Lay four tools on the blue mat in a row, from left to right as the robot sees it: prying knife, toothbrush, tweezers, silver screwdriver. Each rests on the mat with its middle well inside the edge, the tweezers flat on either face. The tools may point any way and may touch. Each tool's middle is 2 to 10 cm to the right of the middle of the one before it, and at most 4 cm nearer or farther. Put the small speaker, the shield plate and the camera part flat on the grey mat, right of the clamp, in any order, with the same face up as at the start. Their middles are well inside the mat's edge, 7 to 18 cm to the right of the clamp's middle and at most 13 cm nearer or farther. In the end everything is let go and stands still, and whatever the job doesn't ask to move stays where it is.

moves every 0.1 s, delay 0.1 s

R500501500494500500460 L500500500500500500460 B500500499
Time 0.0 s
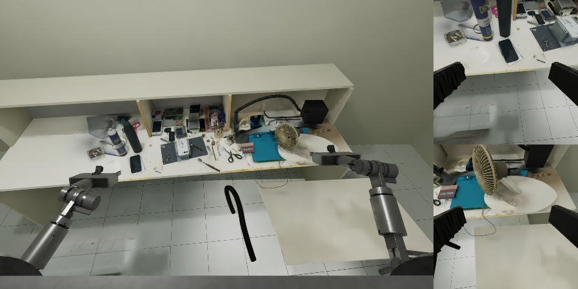C548 R632703416502567574600496501096e637666279 L366718393497567574600501502096e367669256 E500548

R500501499487501500460 L500500500500500500460
R500498501486501500460 L500500500500500500466
R500497502487500500460 L500500500500500500477
R500497502487500500477 L500500500500500500492
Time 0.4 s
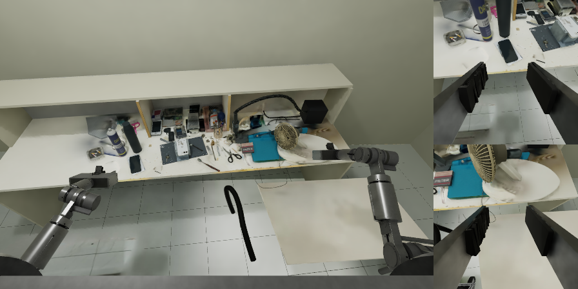C548 R632704414502580560600496501034e635663290 L366718393497567574600501502042e367669256 E500548

R500498502486501500492
R500498502486501500500
R500497502487501500500
R500497503493500500500
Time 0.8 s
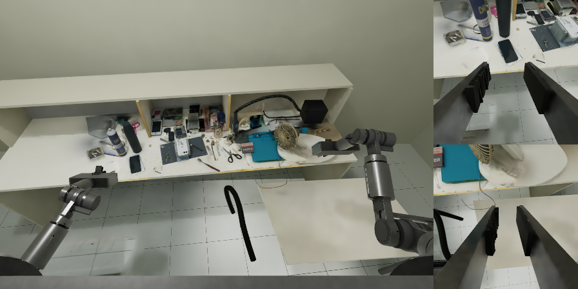C548 R632705414503591541600496501020e632658304 L366718393497567574600501502038e367669256 E500548

R500498503
hold
hold
R500502498e501502497
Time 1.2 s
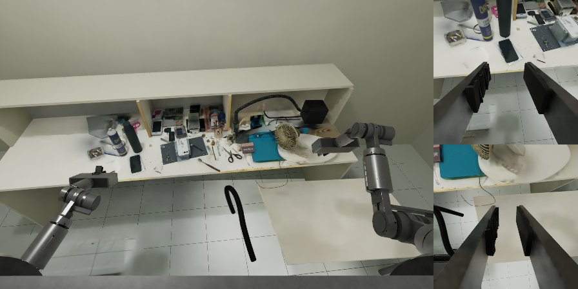C548 R632704415503593537600496501020e632655308 L366718393497567574600501502038e367669256 E500548

R499509491500502498500e502506490
R497519482500504497500e504511480
R494528473501505496500e507515471
R491534464501506496500e510517463
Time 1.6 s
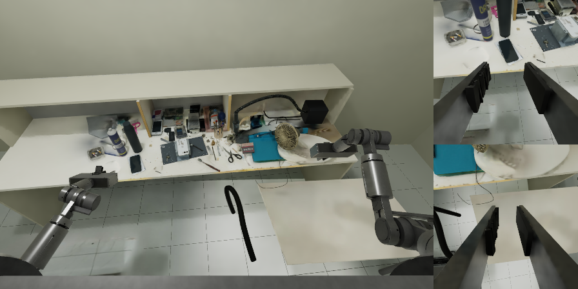C548 R631710409508592538600493497020e634658302 L366718393497567574600501502038e367669256 E500548

R487538455501505496500e512517458
R482541448501504497500e514515453
R476543440501504498500e515513449
R473541434501503500500e516510448
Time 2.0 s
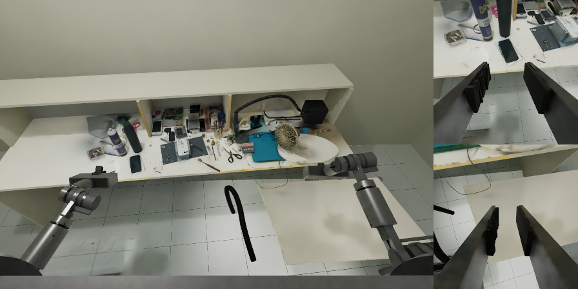C548 R625726389515591539599489488020e639665283 L366718393497567574600501502038e367669256 E500548

R469540428500502502500e517506447
R469536426499502504500e517503450
R469531425499501505500e517500452
R472525430499501505500e515497458
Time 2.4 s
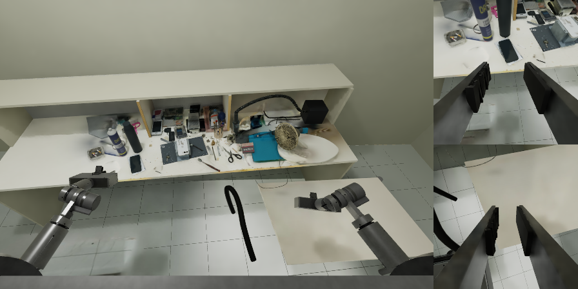C548 R611742359513591539598493484020e646667262 L366718393497567574600501502038e367669256 E500548

R476519439498501505500e513496466
R482513454498501504500e509496477
R490507473e505498486
R497503490e502499495
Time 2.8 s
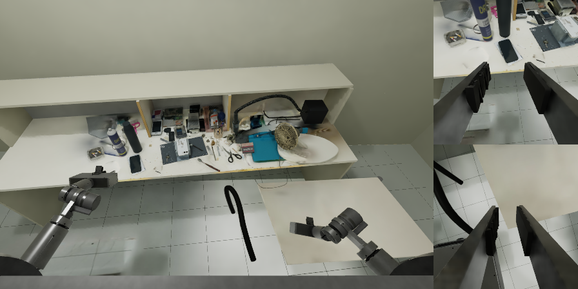C548 R602749336507592537598499482020e651666249 L366718394497567574600501502038e367669256 E500548

R499501498
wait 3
B505502502
B509503505
B514505507
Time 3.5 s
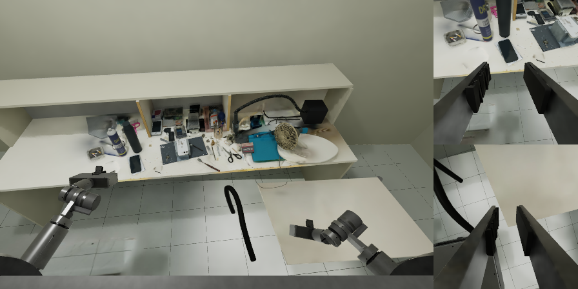C548 R602749334507593537598499483020e652666249 L366718394497567574600501502038e367669256 E500548

B518506509
B520508510
B520508510
B520508510
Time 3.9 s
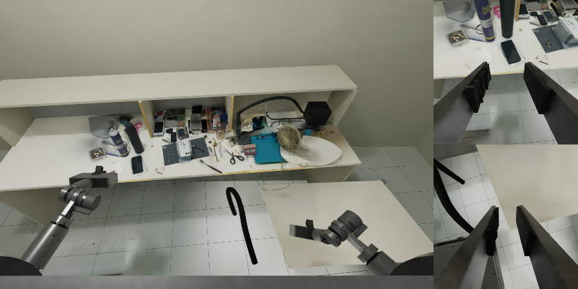C548 R600748334508593537598499481020e648664247 L365716397499567574600501501038e364667260 E500548

B521508510
B521508510
B521508510
B521508511
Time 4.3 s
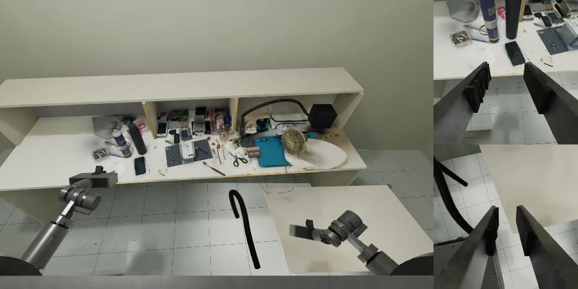C548 R600747336508593537598499480020e648664249 L366716401499567574600501500038e363667263 E500548

B521508511
B520508510
B520508510
B520508510
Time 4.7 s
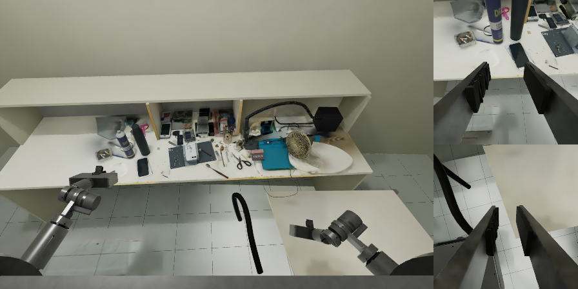C548 R599748335507593537598499482020e649665249 L364717395498567574600501502038e364668258 E500548

B521508511
B521508511
B521508511
B521508511
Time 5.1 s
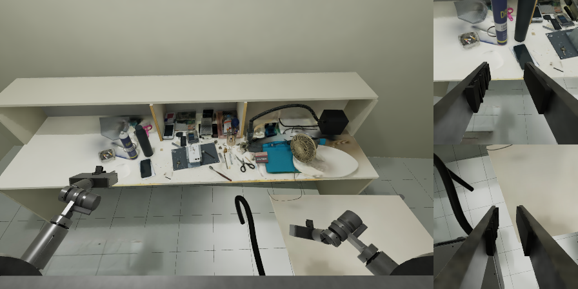C548 R604749336508593537598499481020e653666250 L369717398498567574600501501038e368669261 E500548

B521508510
B521508510
B521508510
B521508510
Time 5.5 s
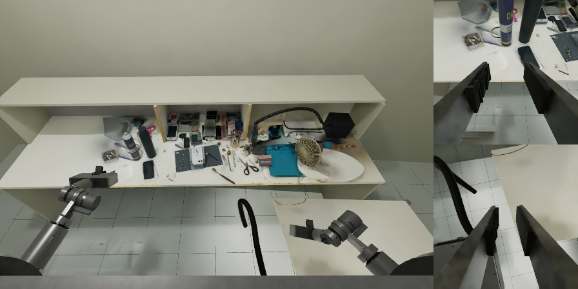C549 R594753330508593537598499480020e642670243 L360721395499567574600501500038e358673257 E500548

B521508510
B521508511
B521508511
B521508511
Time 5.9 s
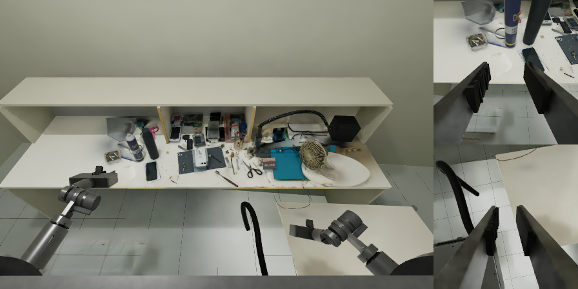C548 R597748338507593537598499482020e647664252 L362716398497567574600501502038e363667260 E500548

B521508510
B521508510
B521508510
B521508510
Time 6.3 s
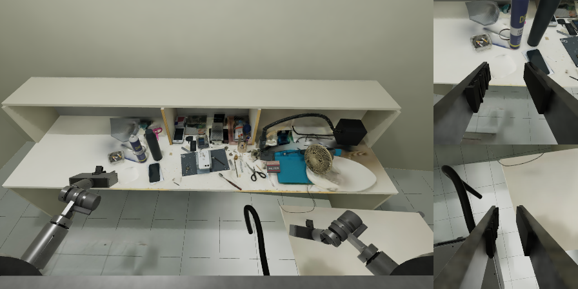C548 R606744339507593537598499482020e656661253 L371713400498567574600501502038e371664262 E500548

B521508511
B521508511
B520508511
B520508510
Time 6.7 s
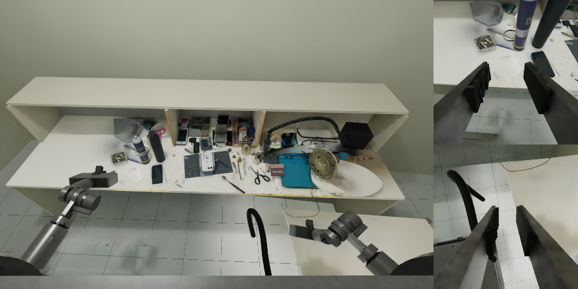C549 R598751332507593537598499482020e648668245 L363720392498567574600501502038e363671254 E500548

B520508510
B521507510
B521507510
B521507511
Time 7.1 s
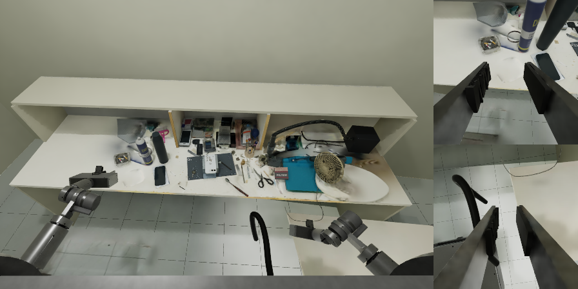C548 R597750332508593537598499479020e644666244 L364718400500567574600501499038e360669262 E500548

B521508511
B521508511
B521508510
B521508510
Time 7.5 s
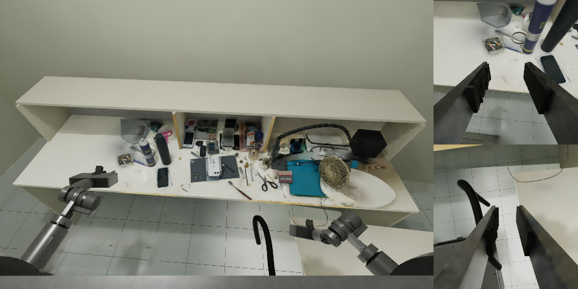C548 R598751333508593537598499482020e647668247 L363719395498567574600501501038e363671257 E500548

B521508510
B521508510
B521508511
B521508511
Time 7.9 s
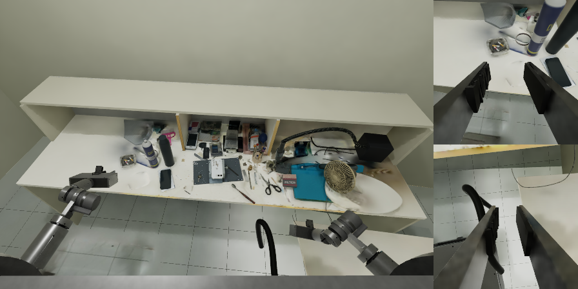C548 R599749335508593537598499481020e647666248 L364717399499567574600501501038e363669261 E500548

B521508511
B521507510
B521507510
B521507510
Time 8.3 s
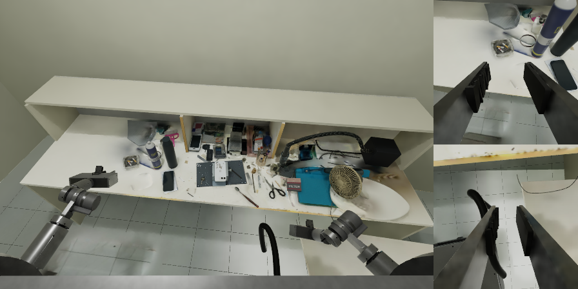C549 R599750333508593537598499481020e648667247 L364719396498567574600501501038e363670258 E500548

B521508510
B521508511
B521508511
B521508511
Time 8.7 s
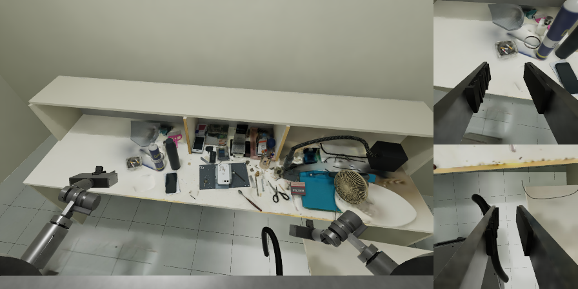C549 R598749334508593537598499481020e646666247 L363717397499567574600501501038e362669260 E500548

B521508510
B521507510
B521507510
B521507510
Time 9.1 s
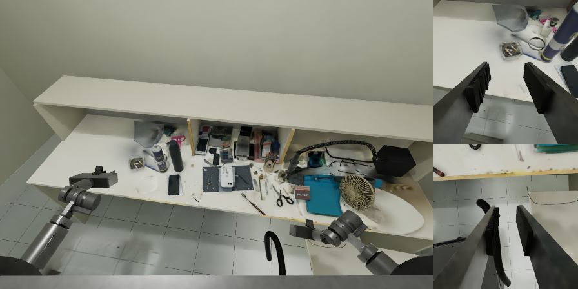C548 R599746333507593537598499482020e649662247 L364714392497567574600501502038e364665255 E500548

B521508511
B521508511
B521508511
B521508510
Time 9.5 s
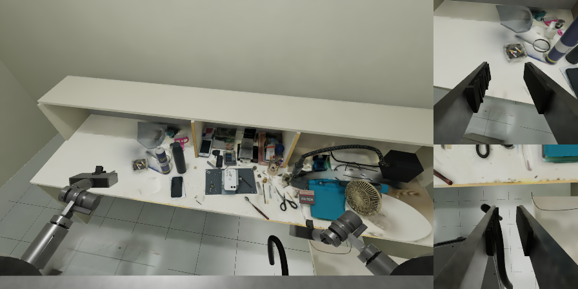C548 R599747334508593537598499481020e647664247 L364716397499567574600501501038e363667259 E500548

B521507510
B521507510
B521507510
B521507511
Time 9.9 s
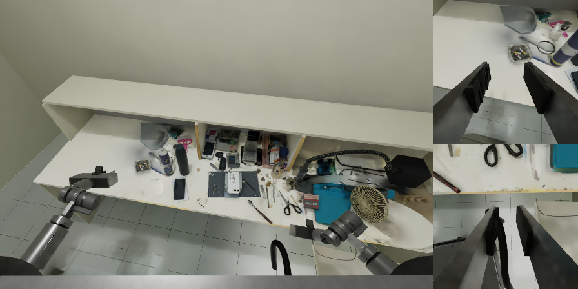C548 R596749338508593537598499481020e645666251 L362718401499567574600501501038e360669263 E500548

B521508511
B521508511
B521508510
B522508510
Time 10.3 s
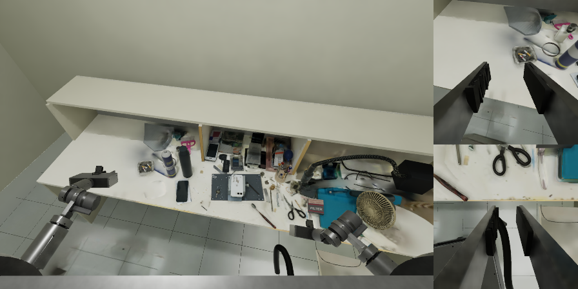C549 R597750333508593537598499482020e646667246 L362719394498567574600501501038e362670256 E500548

B521507510
B522507510
B521507511
B521507511
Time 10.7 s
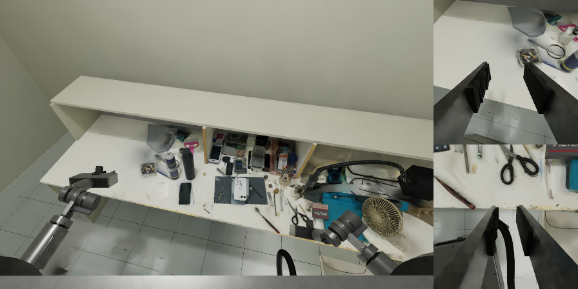C549 R598748333508593537598499481020e647665247 L363717396498567574600501501038e362668258 E500548

B521508511
B521508510
B521508510
B521507510
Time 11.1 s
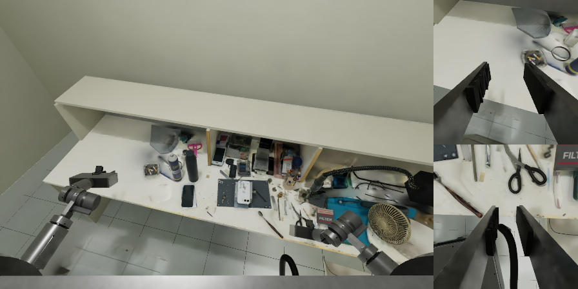C549 R600752330508593537598499481020e649669244 L365721392498567574600501501038e365672254 E500548

B521507510
B521507511
B521507511
B522507511
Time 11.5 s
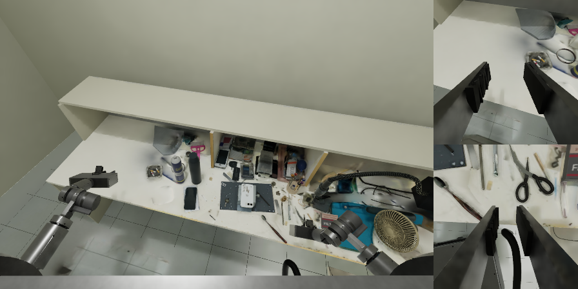C548 R600747335507593537598499482020e649664249 L364716396498567574600501502038e365667258 E500548

B522507510
B522508510
B521508510
B521508510
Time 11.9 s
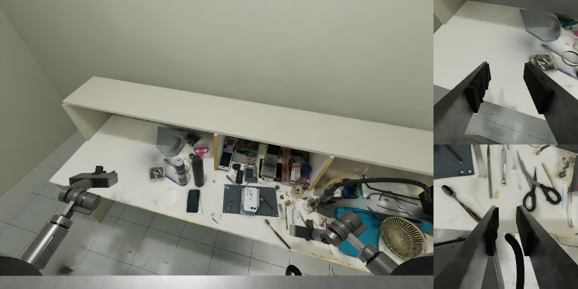C549 R599749334507593537598499482020e649666247 L364718395498567574600501502038e364669257 E500548

B521507510
B521507511
B521507511
B521507511
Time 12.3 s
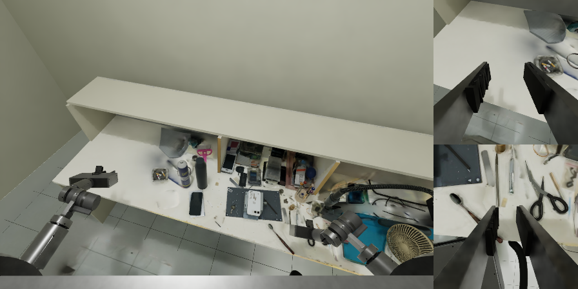C549 R598753332508593537598499482020e647670245 L363721393498567574600501501038e363673255 E500548

B517506508
B512504505
B507503503
hold
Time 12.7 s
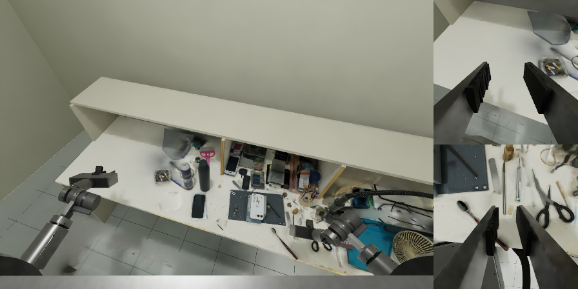C549 R601751330508593537598499480020e649668243 L367719395499567574600501500038e365671257 E500548

hold
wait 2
R500507501499500501500e500500502
R499525502e495502505
R499543503498500500500e489504509
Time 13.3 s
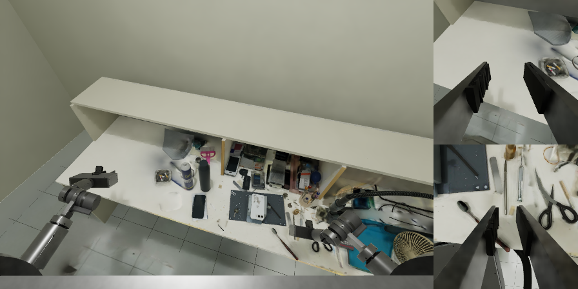C549 R601754330507593536598500480020e649668244 L367719395499567574600501500038e365671257 E500548

R499551500e486505511
R499544499498500500500e488504510
R500528498e492503507
R500511499e497501502
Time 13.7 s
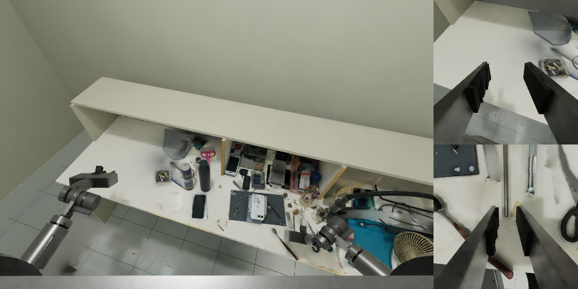C549 R601773330507594534598500480020e644669247 L367719395499567574600501500038e365671257 E500548

hold
hold
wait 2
R500505501
R500511502
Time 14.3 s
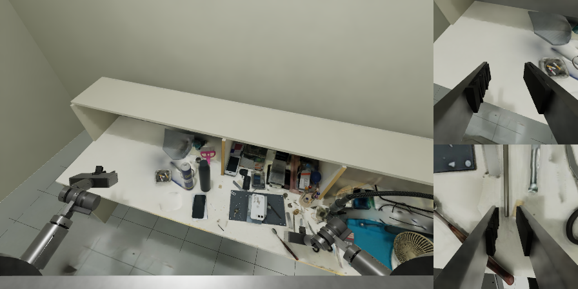C549 R601775330507594534598500480020e643670248 L367719395499567574600501500038e365671257 E500548

R500509502
R500505500
R500503500
hold
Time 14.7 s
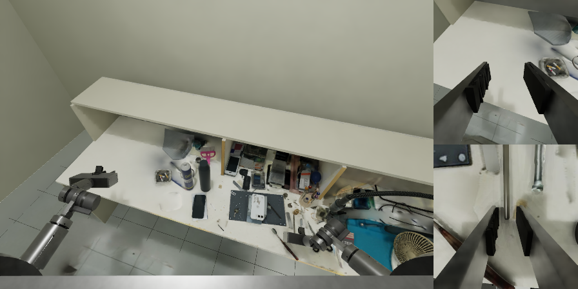C549 R601778330507594534598500480020e642670249 L367719395499567574600501500038e365671257 E500548

R500501500500500500481
R500501500500500500481
hold
hold
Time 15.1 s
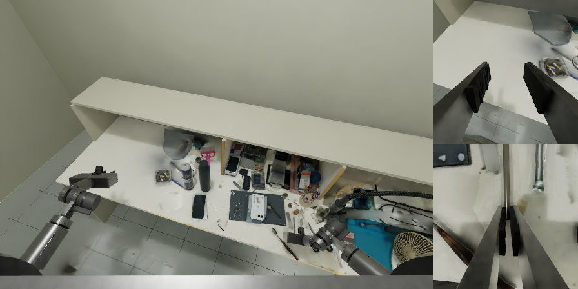C549 R601778331507594534598500480006e642670249 L367719395499567574600501500038e365671257 E500548

hold
R500497500
R500495500
R500491500
R500488500
R500487500
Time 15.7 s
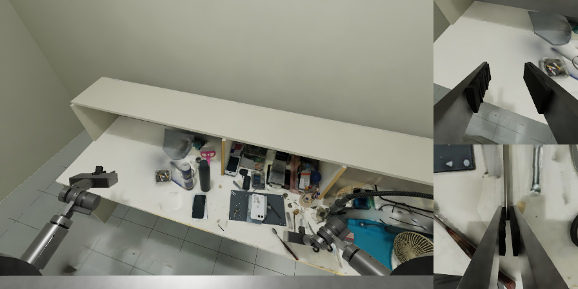C549 R601775331507594534598500480006e643670249 L367719395499567574600501500038e365671257 E500548

R500492500
R501492500
R501488499
R500487500
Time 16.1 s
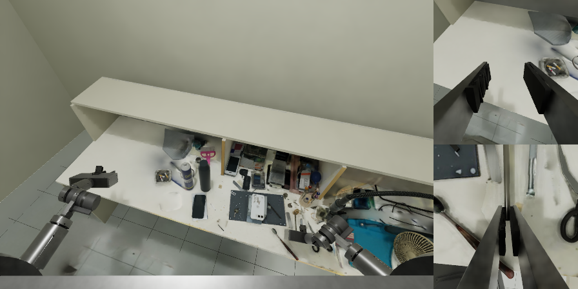C549 R601770331507594534598500480006e644669248 L367719395499567574600501500038e365671257 E500548

R500493500
R500493500
R500488500
R500487500
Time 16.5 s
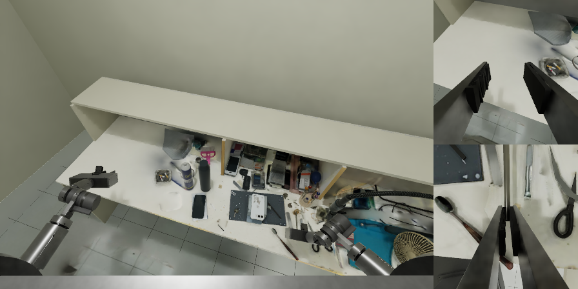C549 R601766331507594534598500480006e646669247 L367719395499567574600501500038e365671257 E500548

R501493500
hold
hold
hold
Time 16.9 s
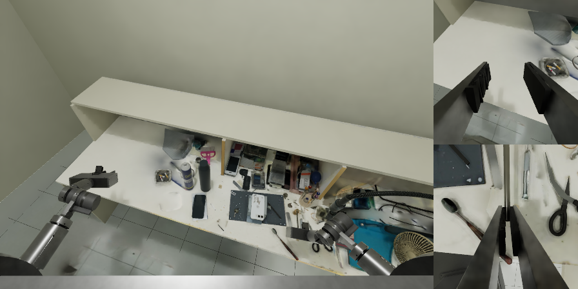C549 R601763331507594534598500480006e646669246 L367719395499567574600501500038e365671257 E500548

hold
R514502493499504501496e508497493
R551504475498514502496e527489476
R594502458497525501496e547478459
R619493451498530499496e558467454
R622481455500529498496e560458457
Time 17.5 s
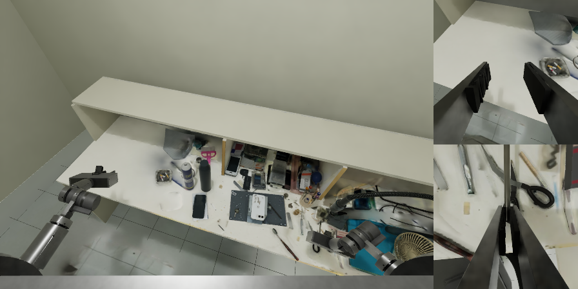C549 R630763318514595528589501454006e660662234 L367719395499567574600501500038e365671257 E500548

R601476467501523497496e549460468
R563481482502514497496e530473482
R525491493501505499496e512488493
R504499498
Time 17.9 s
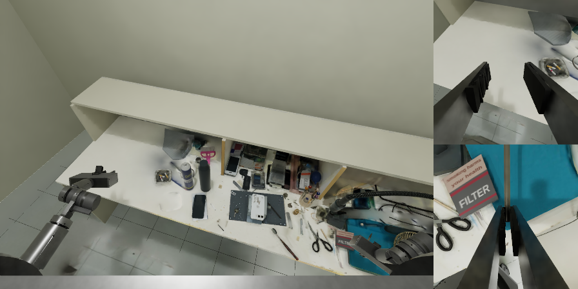C549 R664755306524594525572500430006e678648222 L367719395499567574600501500038e365671257 E500548

hold
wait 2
R500506500
R500512500
R499513500
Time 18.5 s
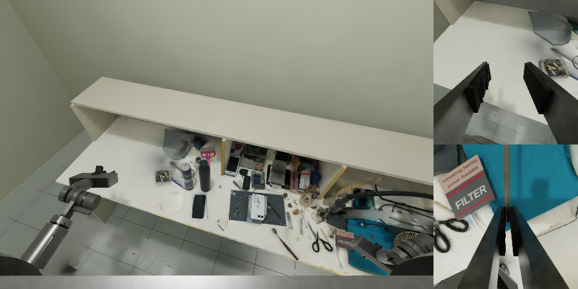C549 R665757306524594524571500430006e678648222 L367719395499567574600501500038e365671257 E500548

R499512500
R500513500
R500513500
R499512500
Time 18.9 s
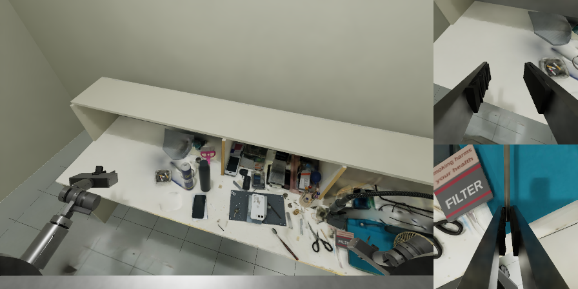C549 R665763306524594524571500430006e675650223 L367719395499567574600501500038e365671257 E500548

R500513501
R500514501
R499513500
R499512500
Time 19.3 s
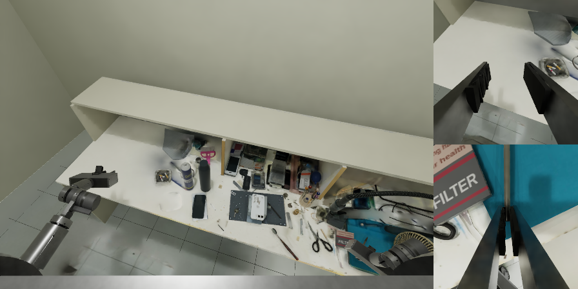C549 R665768306524594524571500430006e673652224 L367719395499567574600501500038e365671257 E500548

R500511500
R500506500
R500503500
R500503500
